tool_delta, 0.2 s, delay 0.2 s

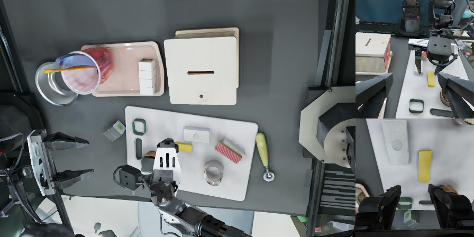R -168 649 -434, -25 97 1, -2 0 -100, 48. L -325 500 -384, 96 28 3, 6 -8 -99, 61. Camera 714, -19 87 -45, 98 22 0

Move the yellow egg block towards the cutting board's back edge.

R520516538500508501501 L500500500500500500500
